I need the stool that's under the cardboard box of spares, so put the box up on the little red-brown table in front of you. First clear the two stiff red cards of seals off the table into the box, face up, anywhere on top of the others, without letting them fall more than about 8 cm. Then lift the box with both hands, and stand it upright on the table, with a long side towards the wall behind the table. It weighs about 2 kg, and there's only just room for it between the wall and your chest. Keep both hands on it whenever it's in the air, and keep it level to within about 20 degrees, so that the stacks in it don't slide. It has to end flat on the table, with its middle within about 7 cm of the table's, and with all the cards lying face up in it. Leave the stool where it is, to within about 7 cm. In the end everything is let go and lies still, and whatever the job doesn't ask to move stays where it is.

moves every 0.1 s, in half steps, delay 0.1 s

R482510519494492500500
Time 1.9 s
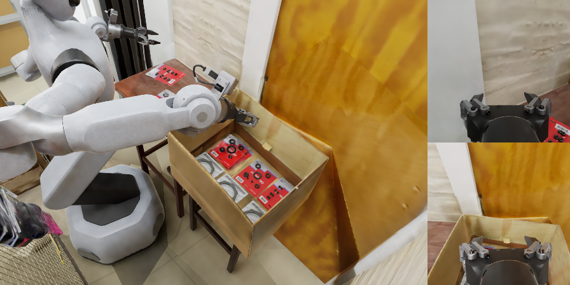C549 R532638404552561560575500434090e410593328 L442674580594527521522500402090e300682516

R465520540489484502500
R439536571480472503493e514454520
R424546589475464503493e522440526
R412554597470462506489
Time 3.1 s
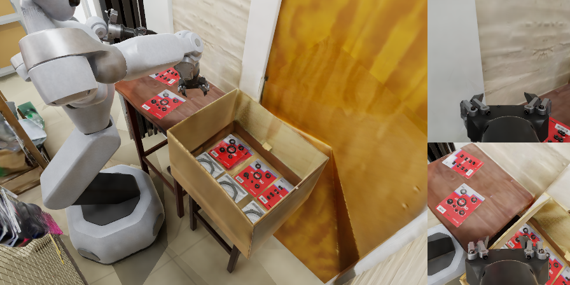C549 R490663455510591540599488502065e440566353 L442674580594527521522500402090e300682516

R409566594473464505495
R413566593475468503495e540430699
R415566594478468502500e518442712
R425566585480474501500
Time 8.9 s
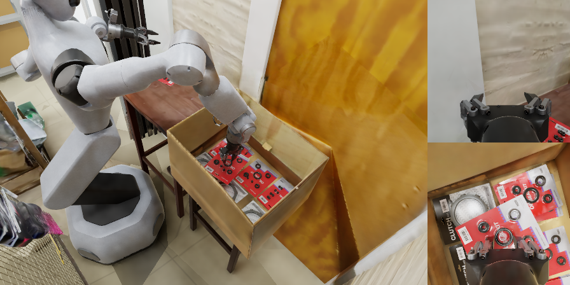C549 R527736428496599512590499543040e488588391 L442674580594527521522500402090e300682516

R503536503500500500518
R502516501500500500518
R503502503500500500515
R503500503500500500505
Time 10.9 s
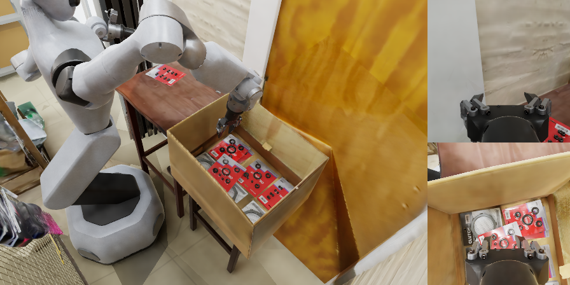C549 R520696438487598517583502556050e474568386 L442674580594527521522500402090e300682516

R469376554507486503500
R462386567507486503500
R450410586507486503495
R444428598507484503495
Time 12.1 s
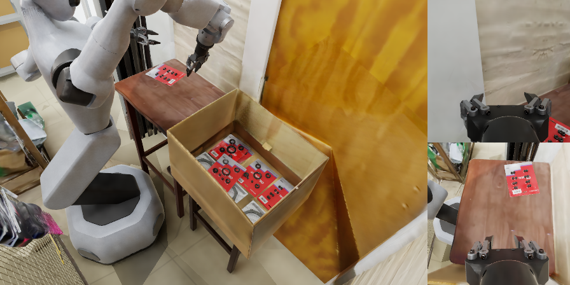C549 R484666496472593524565500576046e464555412 L442674580594527521522500402090e300682516

R429542608503490503500e537542565
R434550607504490501500e544552564
R432558607505492504500
R431564602503492503500
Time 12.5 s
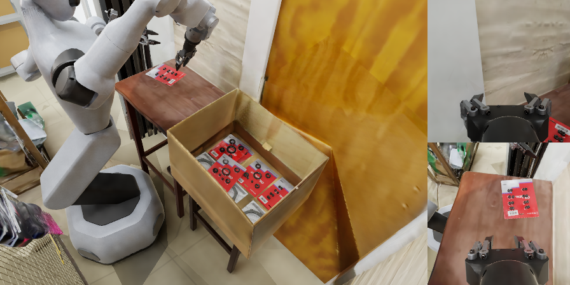C549 R470675519469592525561499580046e470563427 L442674580594527521522500402090e300682516

R438564596503494503500e529568577
R441562593504494501500e534580568
R455548575
R464534555501496503500
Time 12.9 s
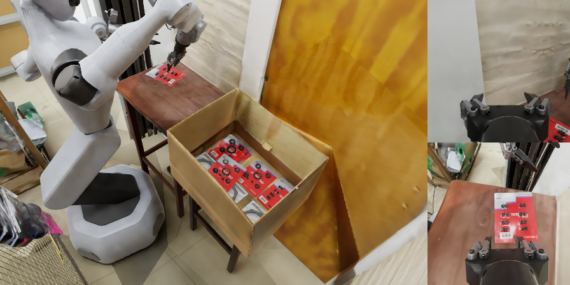C549 R459687536467591525558498582046e475574442 L442674580594527521522500402090e300682516

R487516529e527548508
R493504512e515522499
R501498503
hold
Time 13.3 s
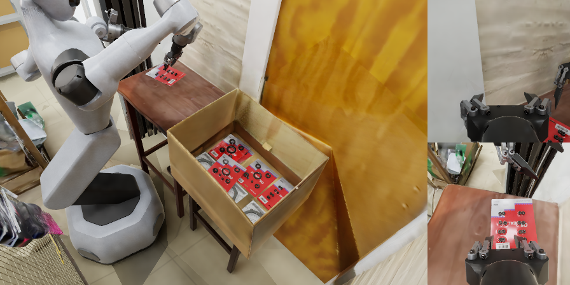C549 R454692543465591525556499583046e479583446 L442674580594527521522500402090e300682516

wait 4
R486518510
R471534519
R448556530e535590515
R438566539e540626519
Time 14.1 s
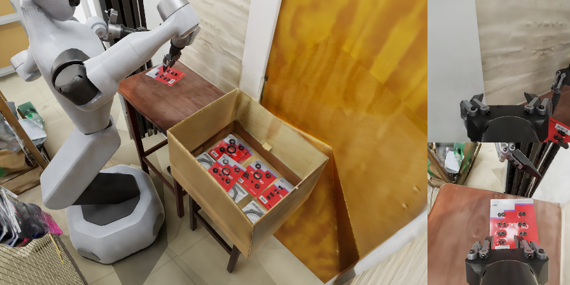C549 R453695544466591524556499583046e480587447 L442674580594527521522500402090e300682516

R446560529
R469546520
R489524511502502501460
R492506503501502503460
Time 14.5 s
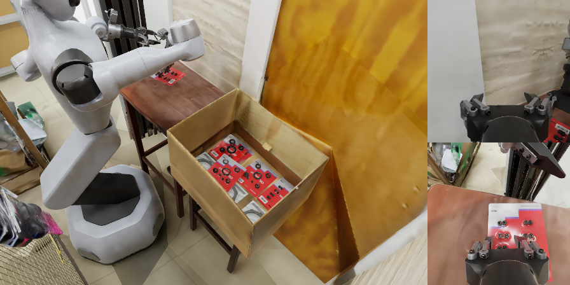C549 R444708550466591525556498583040e486608450 L442674580594527521522500402090e300682516

R496498500500500500466
R498500499500500500476
R498500499500498500476
R498500499500498500476
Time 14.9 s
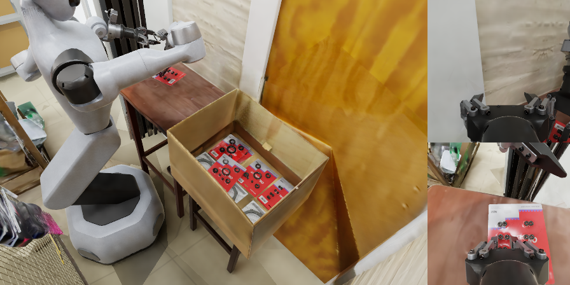C549 R444708550466591525557498582024e487609450 L442674580594527521522500402090e300682516

hold
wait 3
R510482485
R521462467
R536432443
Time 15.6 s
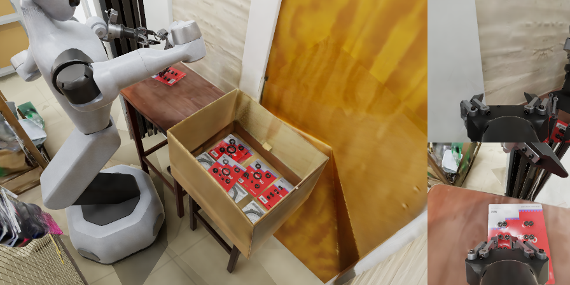C549 R444708549466591525556498583024e487609449 L442674580594527521522500402090e300682516

R541414426499502502490
R548404418
R548404413
R548402413e489418400
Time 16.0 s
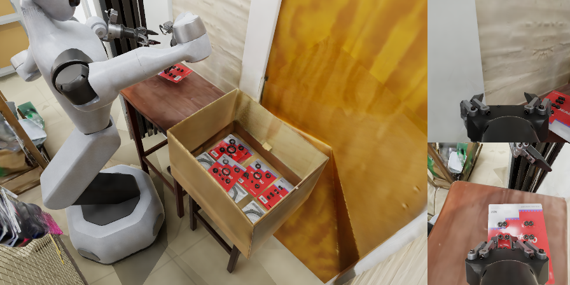C549 R455690533466591525557499582024e490596430 L442674580594527521522500402090e300682516

R547402415e479418402
R554410407
R558418404501502498490
R562432399
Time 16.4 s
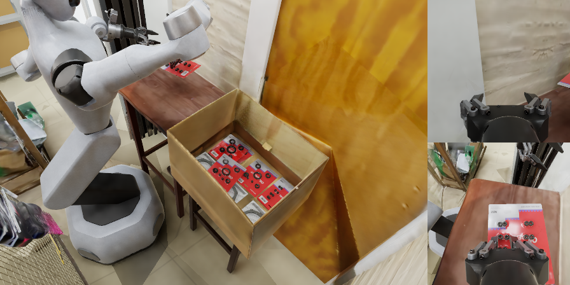C549 R464673517466591525557499582024e488583412 L442674580594527521522500402090e300682516

R561440395e465462399
R565454390502502501490e460468402
R568464387
R571482381
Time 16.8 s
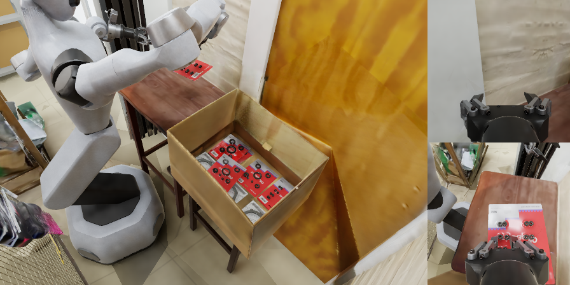C549 R479659492466591526557498582024e481577389 L442674580594527521522500402090e300682516

R570490383500504500490e465496423
R572496384e461490434
R574496383
R575500381
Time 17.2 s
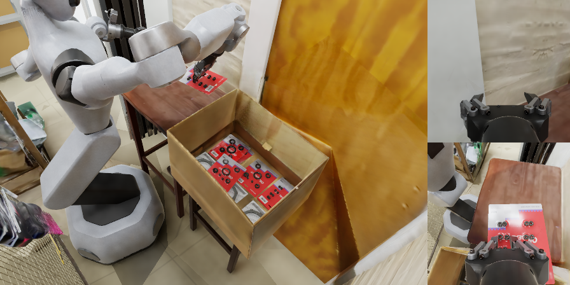C549 R493657468467591526558498582024e475576373 L442674580594527521522500402090e300682516

R574498385e463478469
R573504386e454442502
R579512380498506499490
R573542386498508499490
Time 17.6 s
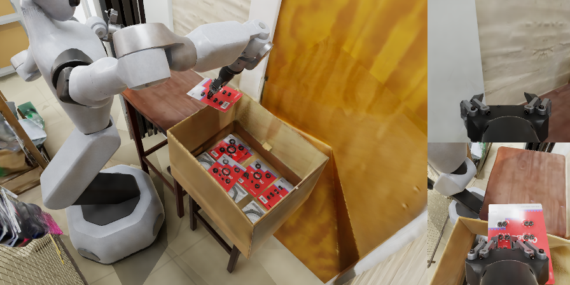C549 R507658444466590526557498582024e469574367 L442674580594527521522500402090e300682516

R566566393498506499490
R544598423e523522507
R531620447e532520523
R512634468
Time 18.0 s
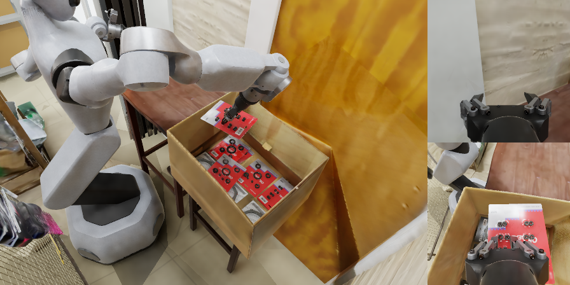C549 R519674426468591527559497580024e470576368 L442674580594527521522500402090e300682516

R504640484
R495640496
R494640498
R494640500
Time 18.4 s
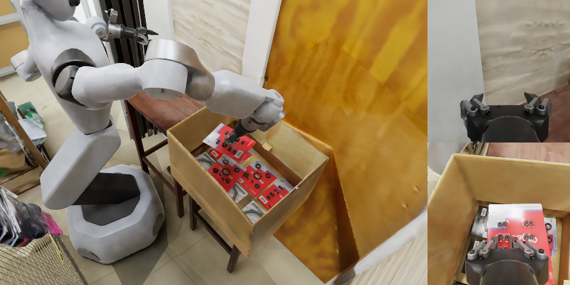C549 R521702423468591527560498580024e479585372 L442674580594527521522500402090e300682516

R496640500499502502490e543580516
R496632500e539584515
R496628500
R498600499
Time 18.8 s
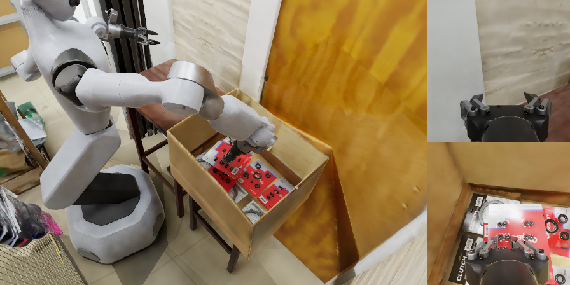C549 R520729423468591527561498580024e487599376 L442674580594527521522500402090e300682516

R498576499
R502540501500500500521e506538496
R500516500500500500521e498524482
R503502503503502499518
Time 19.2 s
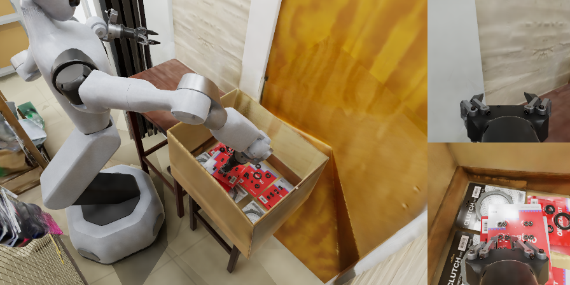C549 R520742423467591526560499580032e491609379 L442674580594527521522500402090e300682516

R501500503500502500506
hold
hold
hold
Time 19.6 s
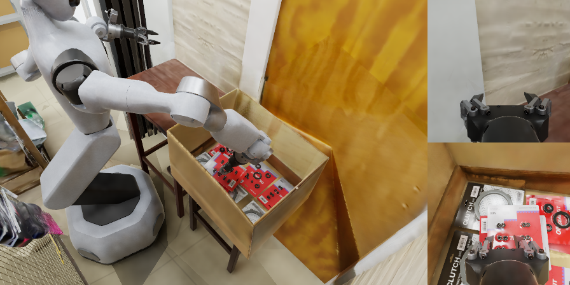C549 R520742423468591527561498579044e490609377 L442674580594527521522500402090e300681517

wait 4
R511480493500490489500 L502494494511506506500
R524458488499482480500 L504490489520512514500
R544422485500472466507 L509480482535522522500e462420588
R555402478500462455507 L511476476544530530500e463396610
R559386480501458451510 L511474472549534534500
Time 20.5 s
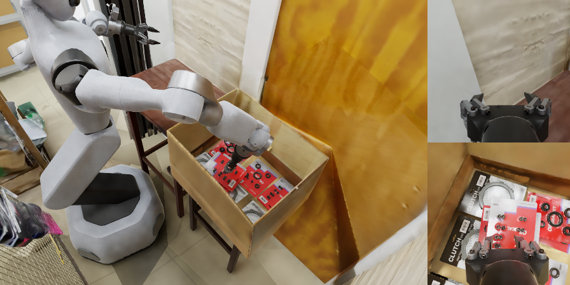C549 R527732419482596521546490588048e485601371 L444671578592535516510520402090e296672528

R557382479501456451506e424458412 L511470472552534532500
R557382479501456451509 L512470473553536531500e506396598
R557384479502456449506 L513470471550538532500e517396596
R554386469501456451508 L512472473550540532500
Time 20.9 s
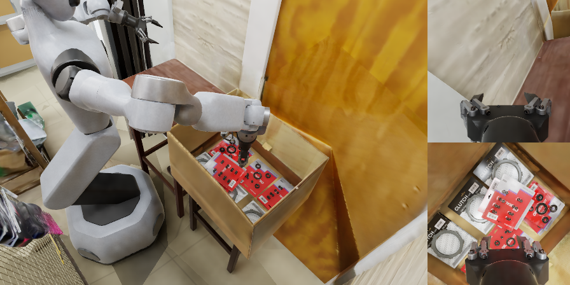C549 R541708413512598518509481598058e470593354 L446666572585551509477552418090e296652549

R552388460500458455505e412532415 L514468475551540530500
R545394442500460460507e414500440 L515468478550540527500
R537400424499464463500 L516464476548542527500
R522420397495472473500 L514466475545544528493
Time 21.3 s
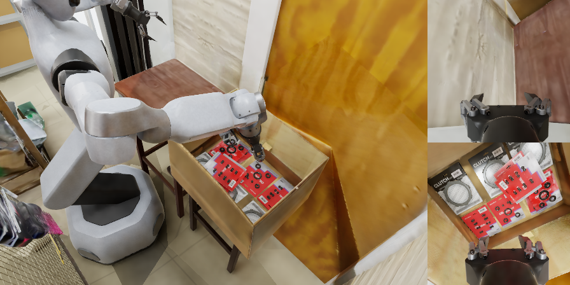C549 R551686402536590525472485595066e453595339 L448660566574567506443567452090e305637566

R512432383494476481500e425434495 L516466476543548527493
R508446366492482486500e440426512 L517466479539550526491
R501458357492486493500 L518462481538550525495
R496468357491488495500 L524466471536552524493
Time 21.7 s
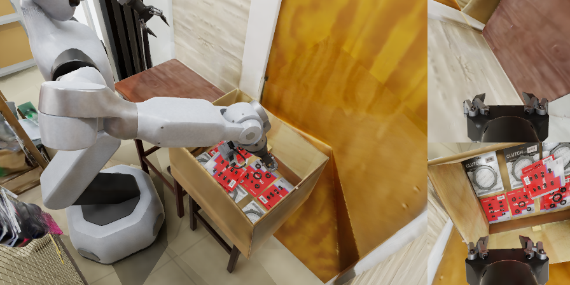C549 R553673380542586530452493588068e439583338 L450655560560580504420561498081e321625578

R498470358491490495500e486444531 L532472461536552524495
R498506382491486496500e510460531 L550486436533552525493
R497542394485482499500 L565496413529550524500
R494564438490484503500 L572514399523540519500
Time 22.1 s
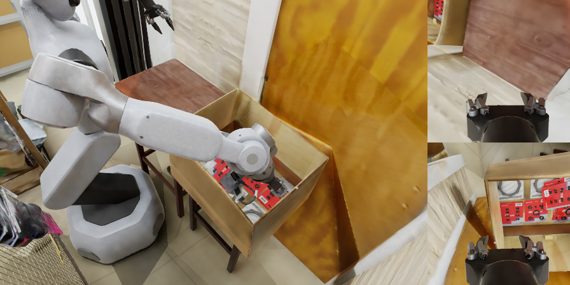C549 R552671356542586529442501581068e437575341 L458651549547588504419541542074e344609586

R501558464493488502500 L576526396516530515500
R501534487497494503500 L578536395511520511500e639406467
R498512495 L579538397505514508500e632410451
L577538403506510507500
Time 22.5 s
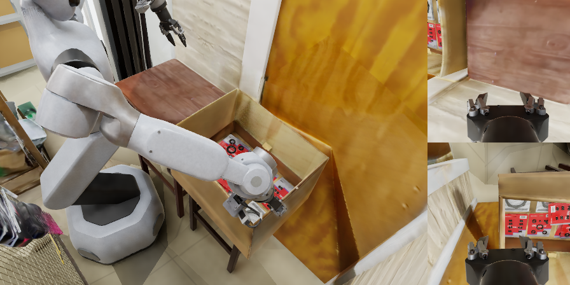C549 R552680350539588529436503577068e441579340 L474656527539592504427528562072e374592583

L580538402505508504500
L578544397504510506500
L579542397502510505500e622472420
L581540398503508503500e614478413
